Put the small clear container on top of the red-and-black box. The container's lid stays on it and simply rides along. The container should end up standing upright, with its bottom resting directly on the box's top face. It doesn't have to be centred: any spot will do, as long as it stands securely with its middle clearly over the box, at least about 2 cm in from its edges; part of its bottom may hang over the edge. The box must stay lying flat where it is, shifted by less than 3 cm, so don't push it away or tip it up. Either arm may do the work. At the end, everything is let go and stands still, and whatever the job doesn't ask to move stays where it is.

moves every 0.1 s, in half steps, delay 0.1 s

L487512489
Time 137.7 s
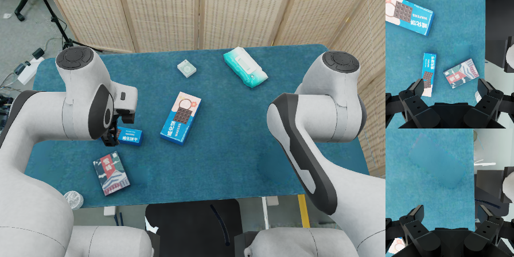C566 R574694331501600496499496400085e571607215 L447691333500600500500500400085e447607214

L471526478
L450544462
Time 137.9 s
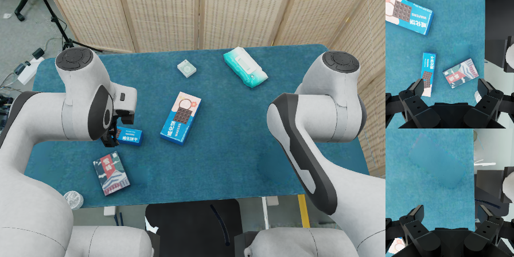C566 R574694331501600496499496400085e571607215 L445692331500600500500500400085e447608213

L440552457
L434558451
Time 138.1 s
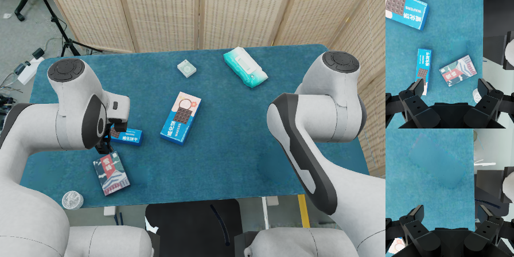C566 R574694331501600496499496400085e571607215 L440697327500600500500500400085e447609210

L431562450
L430562448
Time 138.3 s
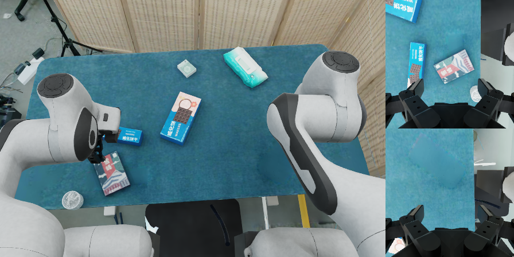C566 R574694331501600496499496400085e571607215 L433703322500600500500500400085e448611206

L427562448
L427562448
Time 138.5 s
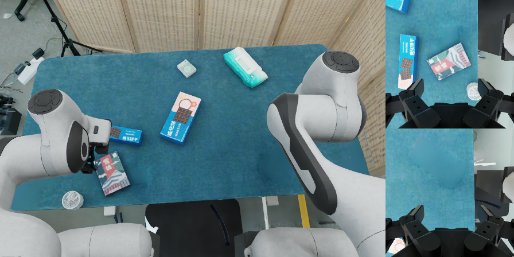C566 R574694331501600496499496400085e571607215 L426709317500600500500500400085e450613204

L428562449
L431564450
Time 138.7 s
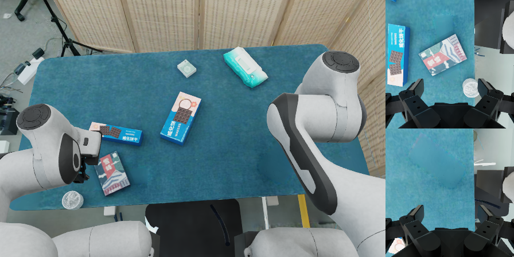C566 R574694331501600496499496400085e571607215 L418715311500600500500500400085e453614203

L431564450
L432570452
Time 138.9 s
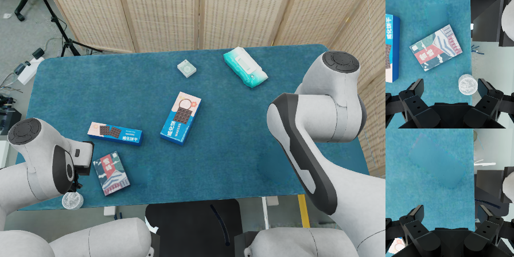C566 R574694331501600496499496400085e571607215 L412722306500600500500500400085e453614203

L434572455e367546444
L436584454e405520481
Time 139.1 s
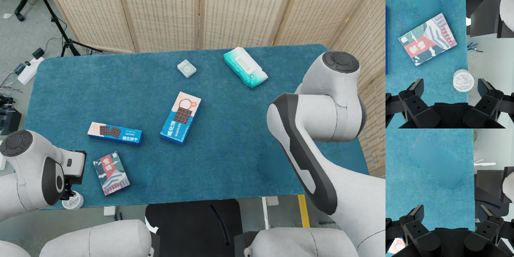C566 R574694331501600496499496400085e571607215 L406727302500600500500500400085e445616200

L428598445e450478537
L447588462
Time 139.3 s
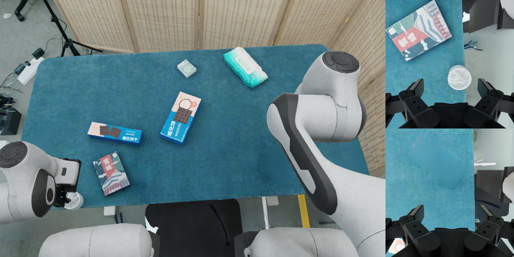C566 R574694331501600496499496400085e571607215 L399736297500600500500500400085e436618199

L467568483
L483550494
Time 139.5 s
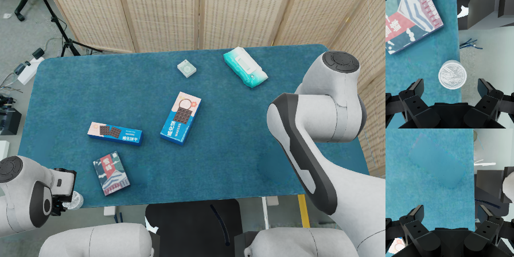C566 R574694331501600496499496400085e571607215 L395744293500600501500501400085e434613206

L488538495
L496518498
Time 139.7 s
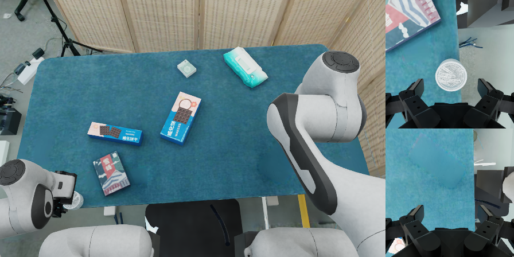C566 R574694331501600496499496400085e571607215 L393749292500600500500500400085e430609214

L499506498e489500504
Le495506491
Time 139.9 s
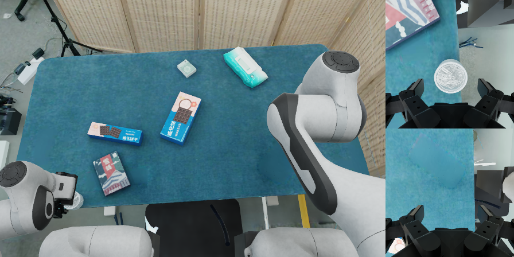C566 R574694331501600496499496400085e571607215 L393751292500600501500501400085e428608217

hold
hold
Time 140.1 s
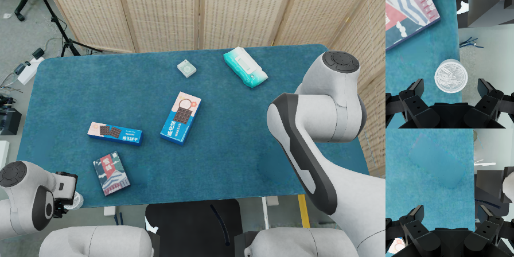C566 R574694331501600496499496400085e571607215 L393751292500600501500501400085e428608216

hold
hold
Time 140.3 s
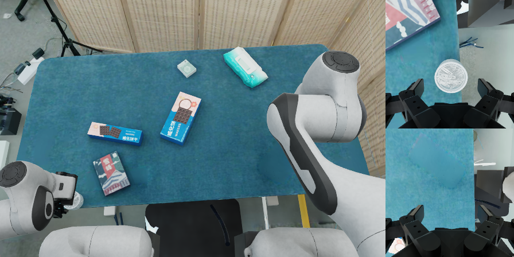C566 R574694331501600496499496400085e571607215 L393751292500600501500501400085e428608216

L496532500
L493562500
L491566501
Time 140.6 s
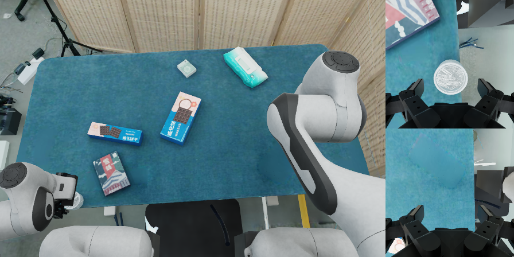C566 R574694331501600496499496400085e571607215 L393754292501600501500501400085e426607224

L490558506497500502500
L495560503
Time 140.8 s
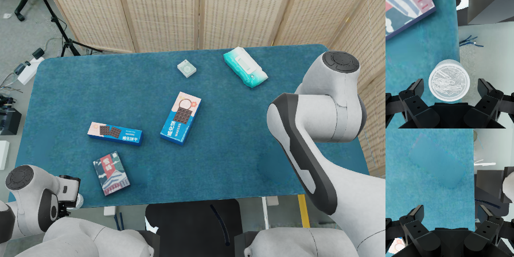C566 R574694331501600496499496400085e571607215 L392760292499600499499499400085e422603242

L494550494e401542486
L487542494498500501460e418536488
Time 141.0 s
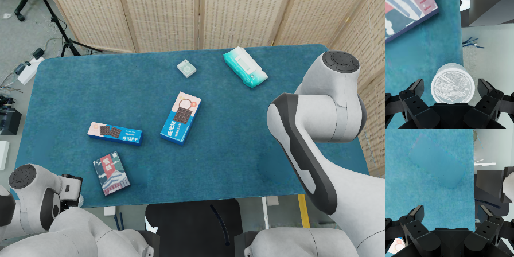C566 R574694331501600496499496400085e571607215 L392763293500600500500500400085e418604246

L495532491496500500460e446524499
L500516496498500501460
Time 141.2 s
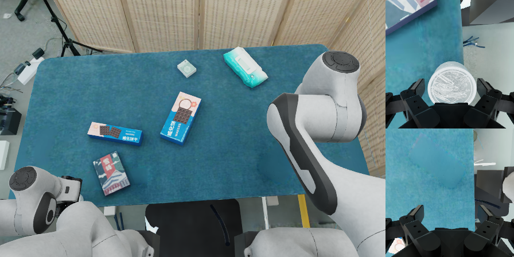C566 R574694331501600496499496400085e571607215 L391766292500600499500499400078e412607244

L499500498502500499460
L501500497502500499460
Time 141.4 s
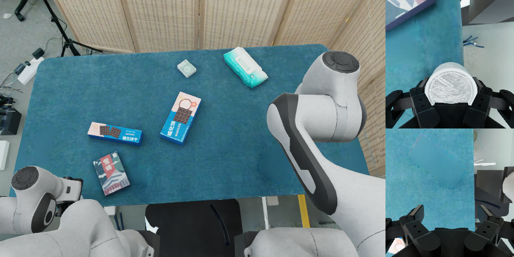C566 R574694331501600496499496400085e571607215 L391767292500600499500499400063e409608245

L501500497500500500460
L501500502500500500460
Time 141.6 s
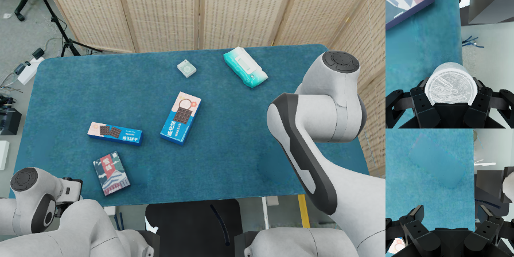C566 R574694331501600496499496400085e571607215 L391767292500600499500499400062e409608245

L501500502500500500460
hold
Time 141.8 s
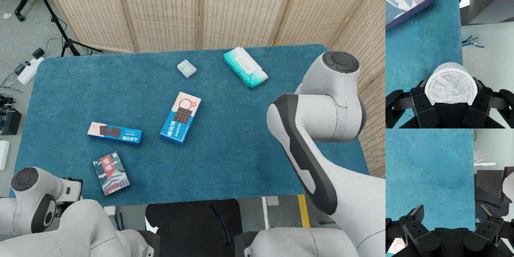C566 R574694331501600496499496400085e571607215 L391767292500600499500499400062e409608245

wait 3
L500480500
L500460500
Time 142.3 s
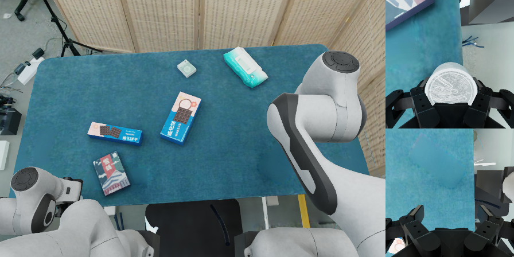C566 R574694331501600496499496400085e571607215 L391767292500600499500499400062e411607245

L501432495
L507416491e579506319
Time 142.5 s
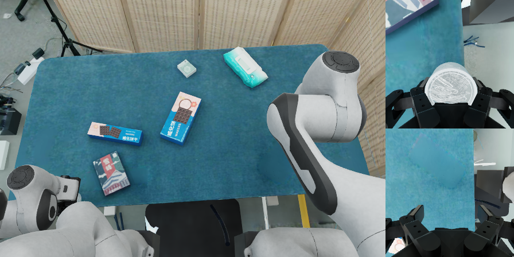C566 R574694331501600496499496400085e571607215 L391763292500600499500499400062e417605247

L497426499e546518303
L477430497e550516333
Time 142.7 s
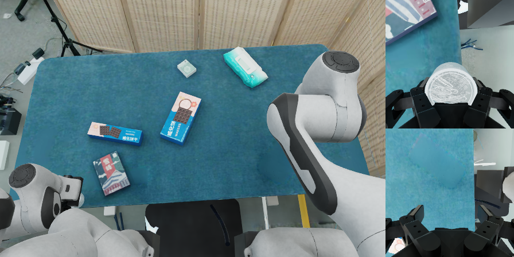C566 R574694331501600496499496400085e571607215 L394761293503600499499499400062e420604242

L470444492500500512490e556508398
L483468491498500508490e539502452
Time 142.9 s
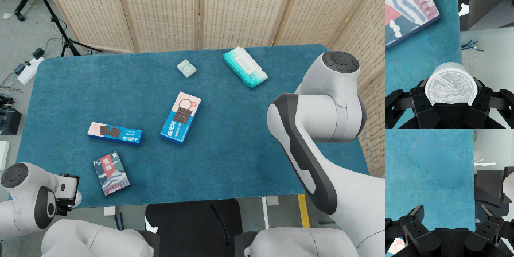C566 R574694331501600496499496400085e571607215 L392756293502600500499500400062e422605229

L500492496
L505502501
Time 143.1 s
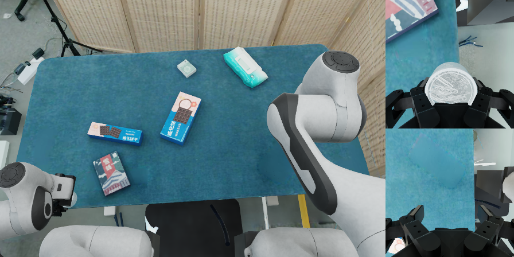C566 R574694331501600496499496400085e571607215 L391753292500600500499500400062e426606224

hold
hold
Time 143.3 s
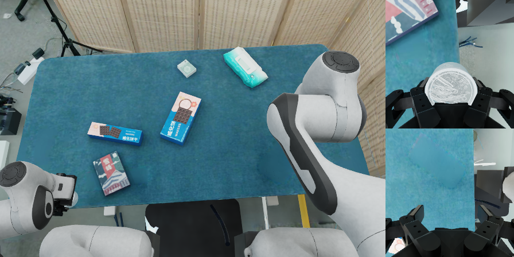C566 R574694331501600496499496400085e571607215 L391754292500600500499500400062e426606224

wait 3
L512490512
L525478522
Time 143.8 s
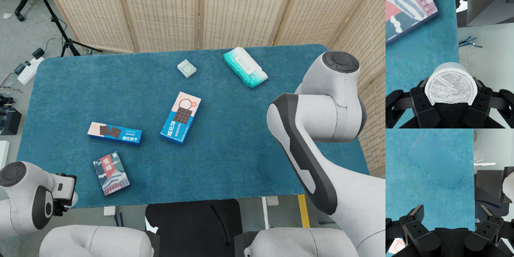C566 R574694331501600496499496400085e571607215 L391753292500600499499499400062e426606224

L546472538
L555474542
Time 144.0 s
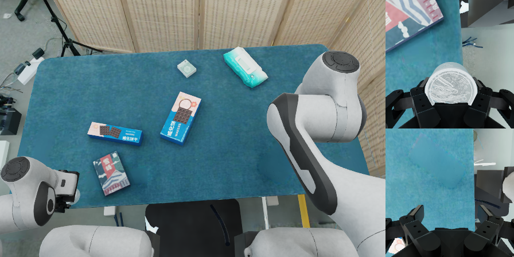C566 R574694331501600496499496400085e571607215 L394751295500600499499499400062e427607221

L565484552
L573486561
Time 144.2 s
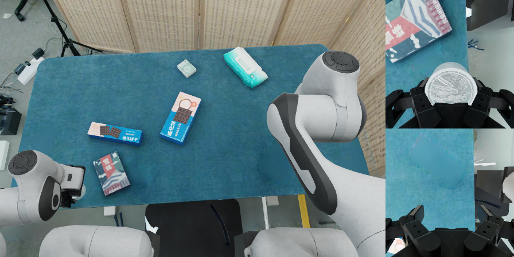C566 R574694331501600496499496400085e571607215 L400749300500600500499500400062e427607220

L576496566501498502490e472490551
L575506565
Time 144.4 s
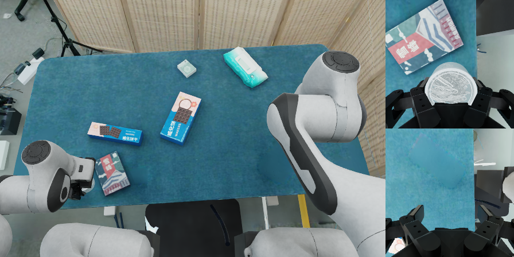C566 R574694331501600496499496400085e571607215 L408748306500600500499500400062e425607223

L563526556
L554540549
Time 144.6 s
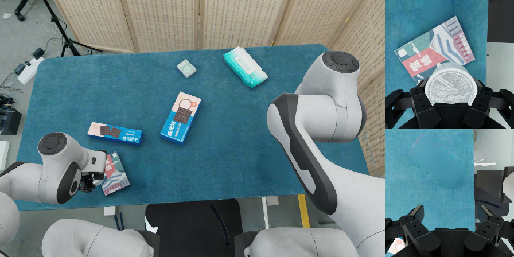C566 R574694331501600496499496400085e571607215 L416749312500600500500500400062e423605231

L534550534
L522552522
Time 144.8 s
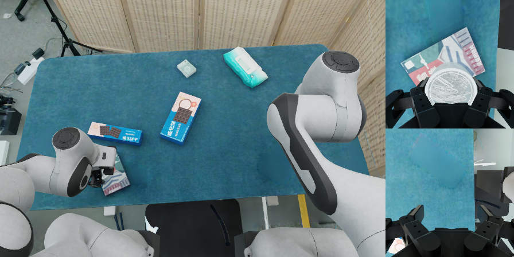C566 R574694331501600496499496400085e571607215 L421753317499600500500500400062e425602246

L508544509
L503534505
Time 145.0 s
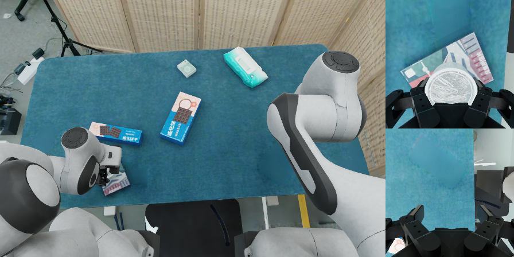C566 R574694331501600496499496400085e571607215 L423758318499600500500500400062e431601260

L504520502
L500514500e568506544
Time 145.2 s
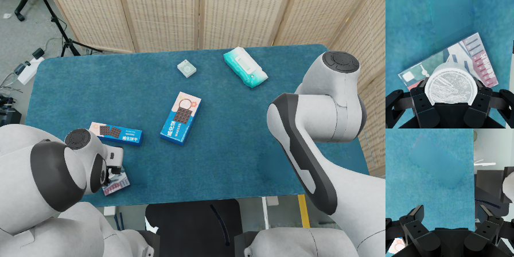C566 R574694331501600496499496400085e571607215 L423761319499600499500499400062e437601268

L496514500e560510546
L500512500e539508535
